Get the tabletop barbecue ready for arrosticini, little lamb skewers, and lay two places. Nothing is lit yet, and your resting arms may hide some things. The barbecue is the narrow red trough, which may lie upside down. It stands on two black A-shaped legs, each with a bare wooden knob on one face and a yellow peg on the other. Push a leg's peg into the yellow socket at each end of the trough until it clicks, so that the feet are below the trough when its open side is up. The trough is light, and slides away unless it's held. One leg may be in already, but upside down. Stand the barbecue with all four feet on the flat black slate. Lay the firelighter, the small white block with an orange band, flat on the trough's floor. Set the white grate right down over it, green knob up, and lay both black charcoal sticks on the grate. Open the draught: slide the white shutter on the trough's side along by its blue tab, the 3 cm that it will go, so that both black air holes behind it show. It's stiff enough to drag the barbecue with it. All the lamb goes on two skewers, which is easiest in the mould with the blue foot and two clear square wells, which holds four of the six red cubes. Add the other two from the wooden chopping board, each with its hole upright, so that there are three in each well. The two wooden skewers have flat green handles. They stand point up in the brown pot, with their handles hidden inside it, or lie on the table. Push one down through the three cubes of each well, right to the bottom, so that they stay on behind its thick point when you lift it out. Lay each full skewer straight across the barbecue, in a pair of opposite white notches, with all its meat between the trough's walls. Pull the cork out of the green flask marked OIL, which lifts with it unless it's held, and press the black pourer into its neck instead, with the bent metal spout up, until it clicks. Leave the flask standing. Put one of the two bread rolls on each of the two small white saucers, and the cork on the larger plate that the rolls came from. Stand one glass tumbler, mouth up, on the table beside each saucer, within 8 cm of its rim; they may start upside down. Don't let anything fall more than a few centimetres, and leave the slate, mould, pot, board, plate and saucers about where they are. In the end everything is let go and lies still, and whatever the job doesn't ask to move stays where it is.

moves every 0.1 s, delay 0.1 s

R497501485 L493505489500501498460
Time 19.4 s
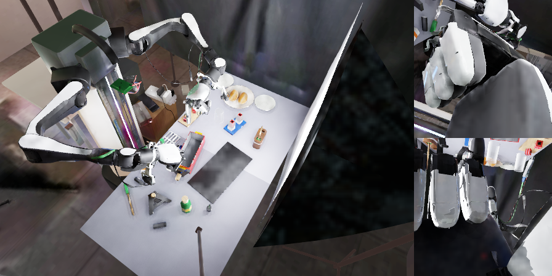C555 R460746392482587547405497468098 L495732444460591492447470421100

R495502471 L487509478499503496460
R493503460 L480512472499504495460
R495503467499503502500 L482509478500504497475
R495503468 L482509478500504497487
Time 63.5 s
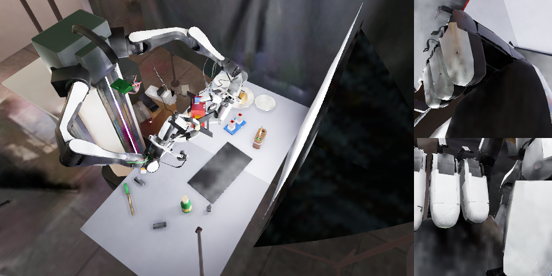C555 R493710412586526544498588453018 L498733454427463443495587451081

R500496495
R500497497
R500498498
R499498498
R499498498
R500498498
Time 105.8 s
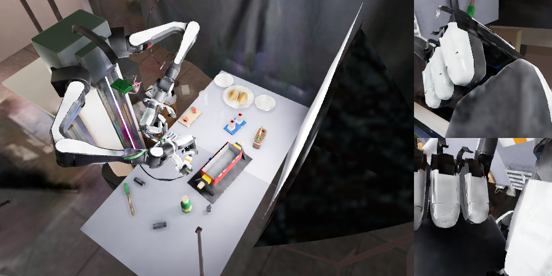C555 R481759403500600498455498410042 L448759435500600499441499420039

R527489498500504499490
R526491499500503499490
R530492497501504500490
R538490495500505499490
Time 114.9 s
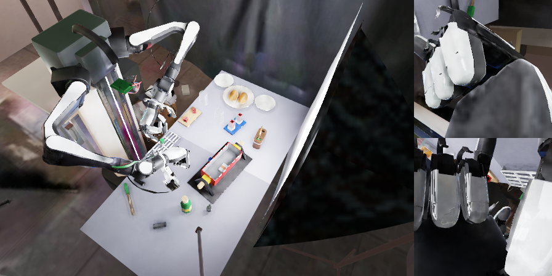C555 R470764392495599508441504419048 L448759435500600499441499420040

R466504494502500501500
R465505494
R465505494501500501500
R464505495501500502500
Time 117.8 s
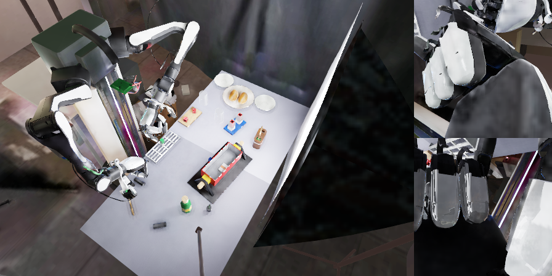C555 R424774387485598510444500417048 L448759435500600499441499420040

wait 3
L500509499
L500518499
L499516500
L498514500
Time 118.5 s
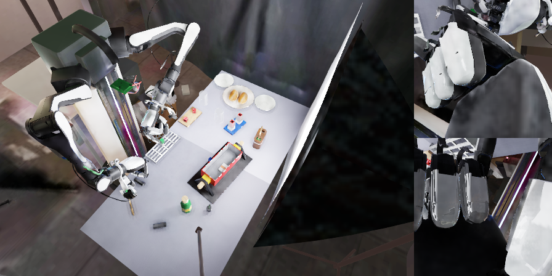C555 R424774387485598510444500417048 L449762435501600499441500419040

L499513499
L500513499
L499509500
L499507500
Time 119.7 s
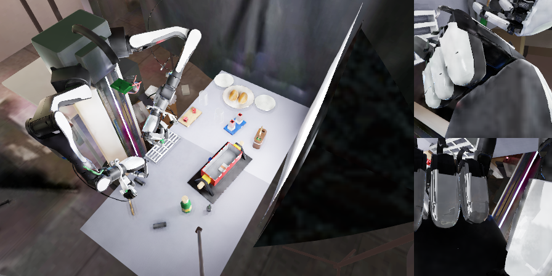C555 R424774387485598510444500417048 L449771435500600500441500419040

hold
L499500499500501500460
L500500499500501500460
L501500499500501499475
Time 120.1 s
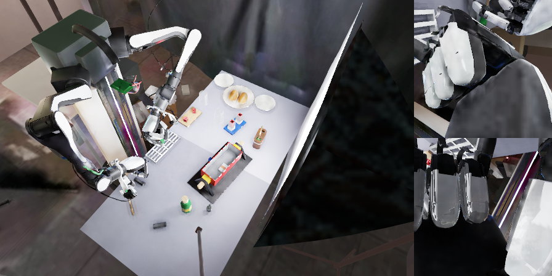C555 R424774387485598510444500417048 L449771435500600500441500420021

L501501500500500499490
L500501500500500500490
L499500501501500501490
hold
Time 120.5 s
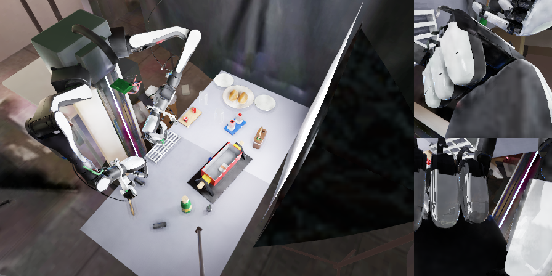C555 R424774387485598510444500417048 L449771435500600499441500420015

hold
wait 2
L500485500
L500469501
L511468492495498499490
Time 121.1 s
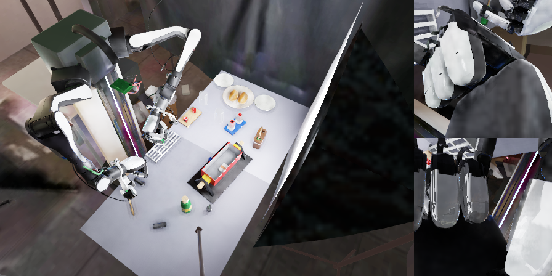C555 R424774387485598510444500417048 L449769435500600502440502420015

L522473482489497497490
L528479479489496497490
L530482477490497497490
L530482474490498497490
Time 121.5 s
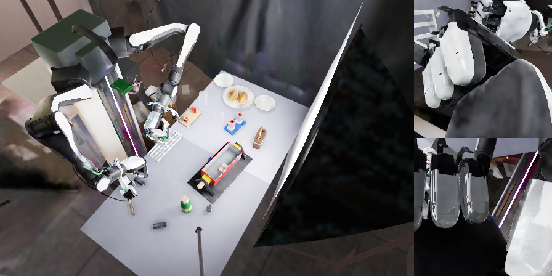C555 R424774387485598510444500417048 L453760430501600493442494418015

L530483474489499496490
L530483476490499496490
L530483478492499497490
L531482478492500497490
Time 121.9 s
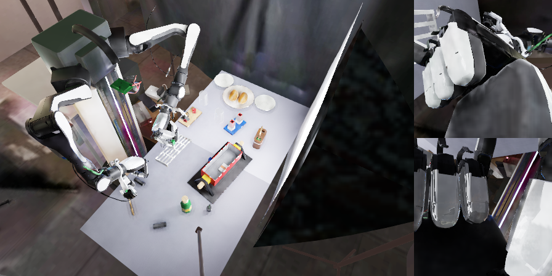C555 R424774387485598510444500417048 L466754421504598480445485418015

L522487485494500497490
L522487487495501497490
L524484485495501498490
L530478481492502496490
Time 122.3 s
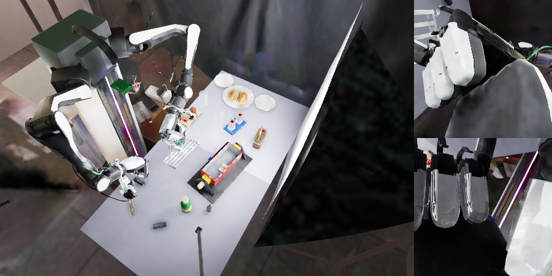C555 R424774387485598510444500417048 L475749415506596474445481419015

L522486488495501497490
L523487490496501497490
L526483489496502498490
L530478485495503497490
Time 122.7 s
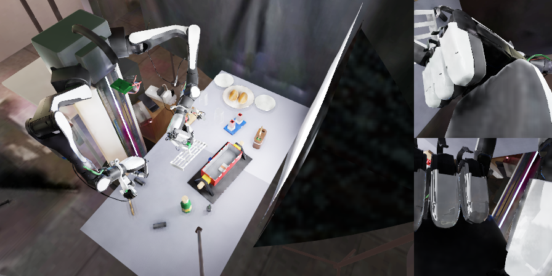C555 R424774387485598510444500417048 L484744410507595468443478421015

L523485490497501497490
L526489491499501498490
L529490491500503499490
L534487487499504498490
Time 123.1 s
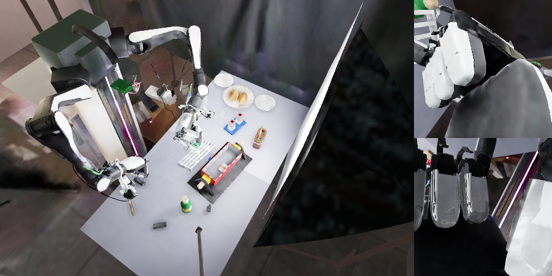C555 R424774387485598510444500417048 L493739408508594467442477422015

L526491491
L528494494502502498490
L532496495505503499490
L534494492505504499490
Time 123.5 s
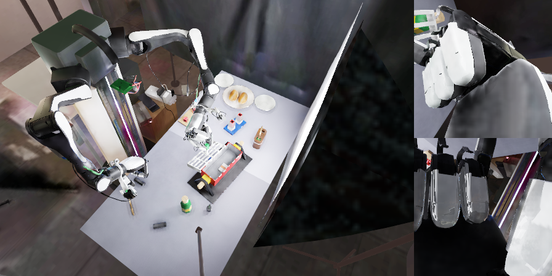C555 R424774387485598510444500417048 L505736404506595469438479424015

L527496494504502499490
L522501496506502498490
L519505498509503500490
L516504496508503500490
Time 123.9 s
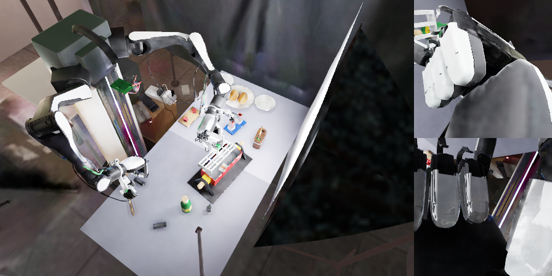C555 R424774387485598510444500417048 L516736404506597477437486424015

L515503495506503499490
L511502497504502499490
L505505498
L500506499502501500490
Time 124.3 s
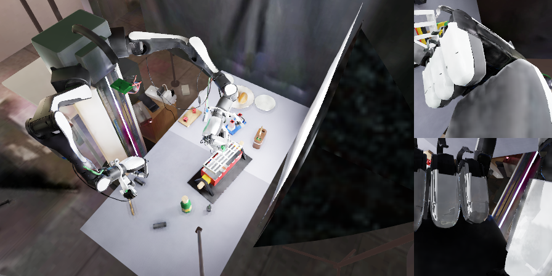C555 R424774387485598510444500417048 L522738403506599485435492424015

L498507499
L497508499
L499508500
L500508501501500501490
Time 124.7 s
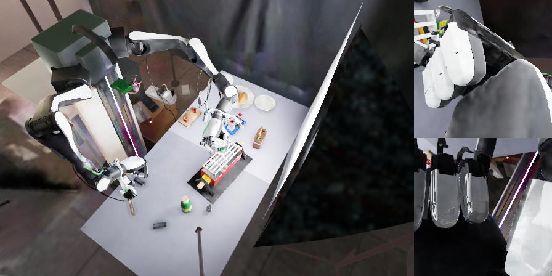C555 R424774387485598510444500417048 L521740402506599486434493425015

L500505500
L499502499
hold
hold
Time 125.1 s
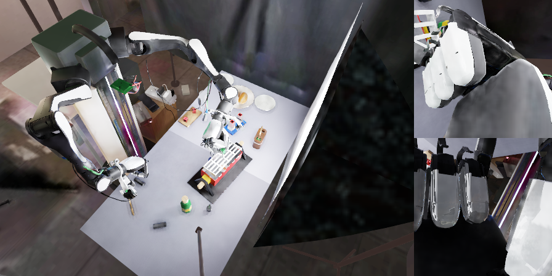C555 R424774387485598510444500417048 L522742402506599487435494425015

hold
hold
hold
L500503499501501501490
L501506499502500502490
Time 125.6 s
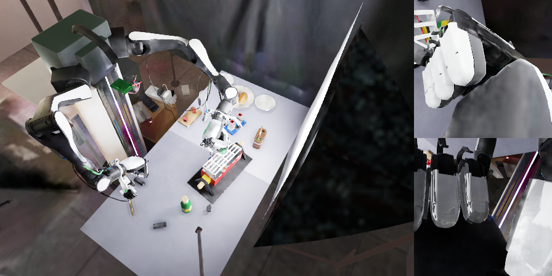C555 R424774387485598510444500417048 L521742402505599487434494425015

L501509498
L501509497502500502490
L502506500
L504502503
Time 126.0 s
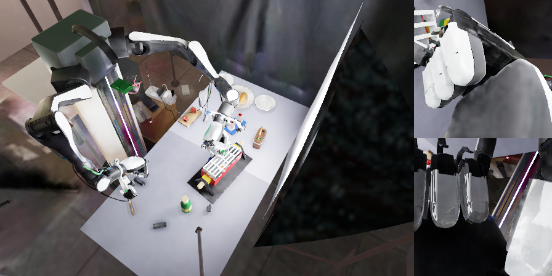C555 R424774387485598510444500417048 L522745402503599489434494425015

L504500504
L505500504500499500490
L501501500501499498490
L496501496502500497490
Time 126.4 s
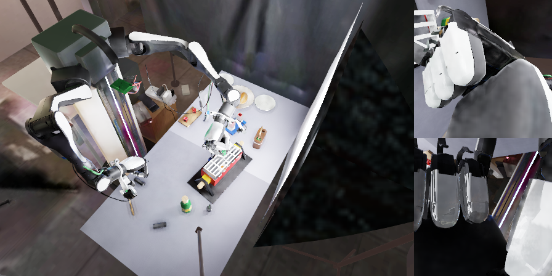C555 R424774387485598510444500417048 L523746403502599490434494425015

L496502496503501496490
L496502496504501496490
L499501500502500498490
L500500503
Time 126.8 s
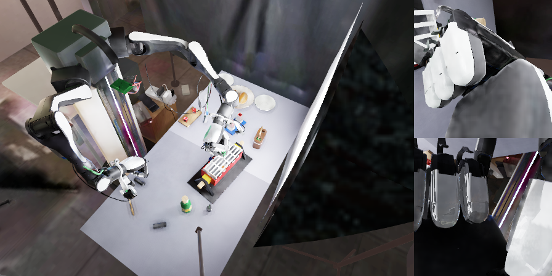C555 R424774387485598510444500417048 L522747402507600494434500425015

L499500505
L499500505
L500502501504499503490
L501504496507500507490
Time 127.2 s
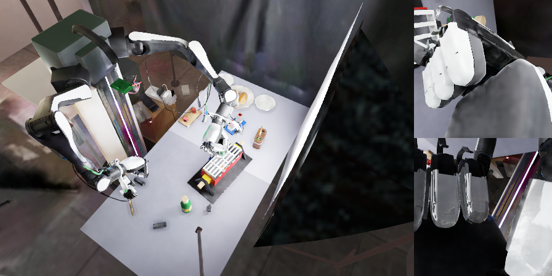C555 R424774387485598510444500417048 L521747403506600495434500425015

L503505493507501507490
L503504492507501507490
L501512495504500505490
L499518496
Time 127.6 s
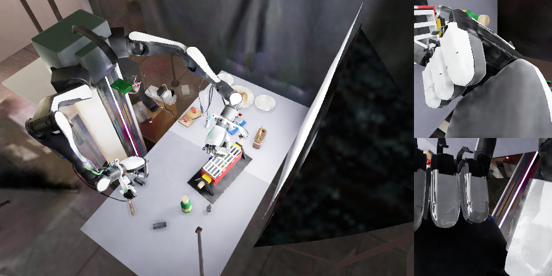C555 R424774387485598510444500417048 L523749402497600504434501425015

L497514499
L498514501
L499514501
L499512500
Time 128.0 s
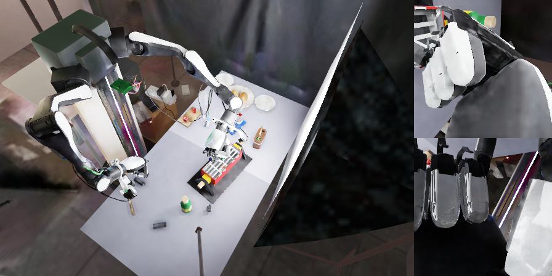C555 R424774387485598510444500417048 L523754401496600504434500425015

L499511500
L499509500
L499508500
L499506500
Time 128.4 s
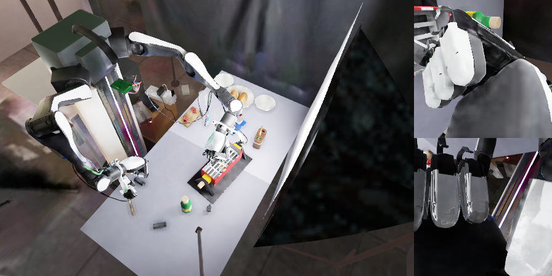C555 R424774387485598510444500417048 L522758401496600504434500425015

L500506500
L500507500
L499507501
L499504501
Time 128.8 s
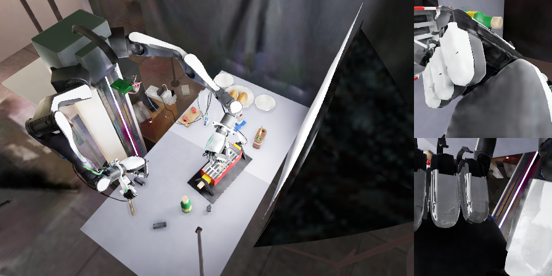C555 R424774387485598510444500417048 L522760401495600504434500425015

L499502501
L500503501
L500503501
L499503501
L499502501
L500502501
L500502501
L500502501
L499502501
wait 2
L502501501
R495500514500500500495 L502501501501500500522
R490500528500500501495 L501501501501500500522
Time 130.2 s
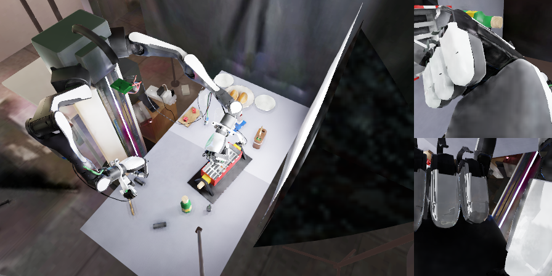C555 R424774387486599510443500418048 L522760401495600503434499425015

R489499529 L499501500501501500514
R493499516 L499496497499501500510
R497500504 L500494496498500500507
R499500498 L502480497498499500506
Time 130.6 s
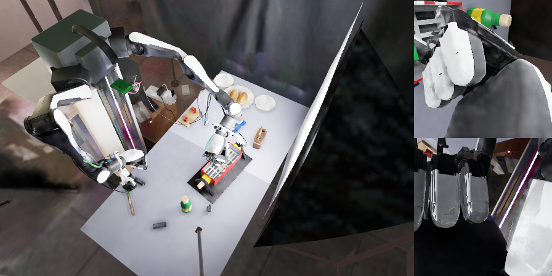C555 R422773396485598512444501417048 L522763403496600507433503425025

R499500498 L505468499499499500505
L503464504498500499505
L500468510
L493483523
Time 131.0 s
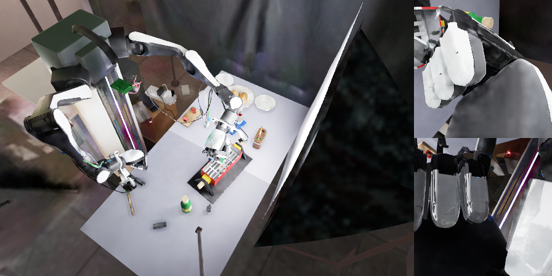C555 R422773396485598511444501417048 L522753401495600504434500424027

L488496533
L486502537501500500500
L486501538
L486499535
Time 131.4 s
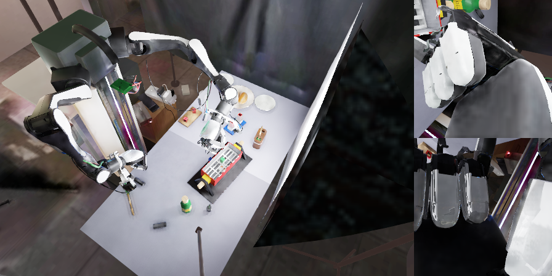C555 R422773395485598511444500417048 L516749411495600504433500425027

L486499532
L492500522
L494499518
L494499517
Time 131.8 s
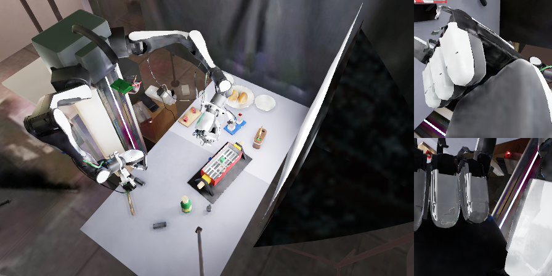C555 R422773395485598511444500417048 L512749421496600504434500425027

L492499515
L493500514
L495500511
L496500509
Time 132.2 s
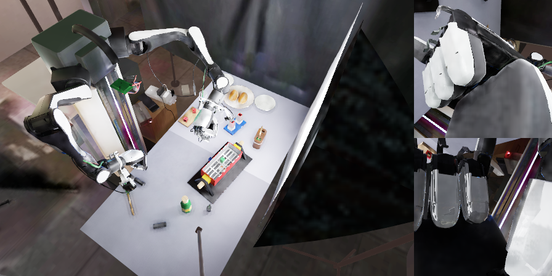C555 R422773395485598511444500417048 L509748426496600504434501425027

L497500508
L497500508
L497500508
L498500506
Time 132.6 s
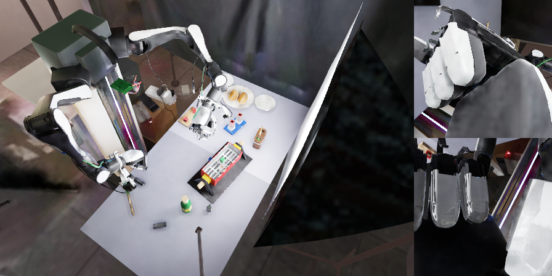C555 R422773395485598511444500417048 L507749429495600505434500425027

L499500504
hold
hold
hold
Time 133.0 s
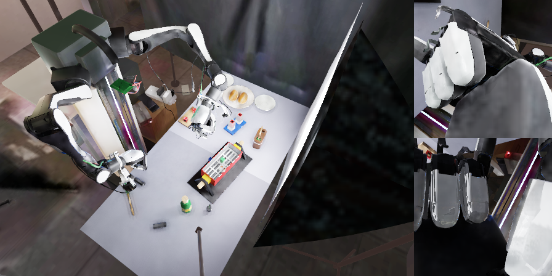C555 R422773395485598511444500417048 L506748430496600505434501425027

hold
R500506491
R500510484
R500512482
R500513490
R500514496
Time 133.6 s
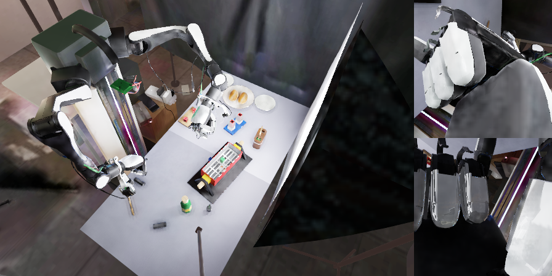C555 R422776389485598509443499418048 L507749430496600505434501425027

R499513500
R499511501
R500509501
R500509501
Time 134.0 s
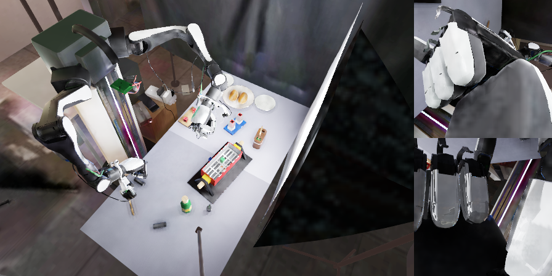C555 R421780388485598509443499418048 L507749430496600505434501425027

R500508501
R500507501
R500507501
R500505501
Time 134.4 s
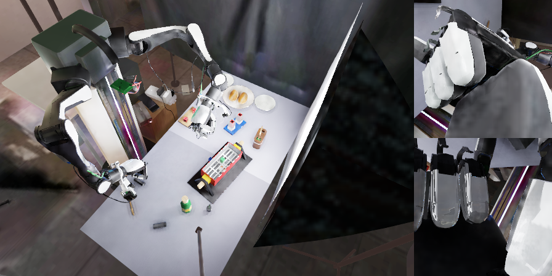C555 R421782388485598510444500417048 L507749430496600505434501425027

R500504502
R500504501
R501504501
R500504502
R500504502
R500504502
R500504501
R500504502
R501504501
R500504501
R500504501
R500504501
R500504501500500500460
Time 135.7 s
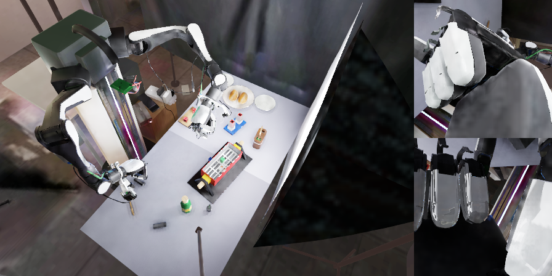C555 R421782388485598511444501417048 L507749430496600505434501425027

R500504501500500500460
R501503504500500500468
R500501505501499500486
R500501505501499500487
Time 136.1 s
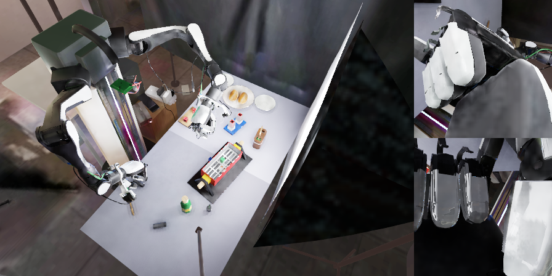C555 R421783386485599509443499418017 L507749430496600505434501425027

R500501505501500500487
R500501505
R499501505
R499501505
R499501505
R499501505
R499501505
R499501505
R499501505
R499501505
R499501505
R499501505
R499501505
R500501505
R500487506 L508500512
R500472506502499500490 L517500525
R501473503 L515500522
R516477493 L516500523
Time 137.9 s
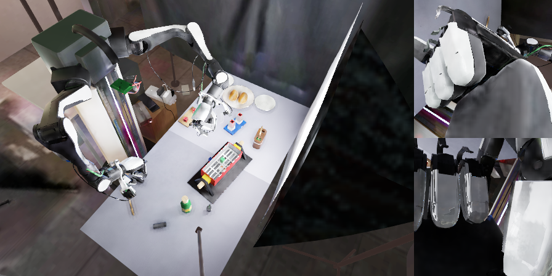C555 R421780391484598512444501417017 L508748435495600504433500426027

R528480490499502500490 L516500524
R531481490499502498490 L513500522
R535482490499501496490 L509500513
R536484493500501497490 L505500505
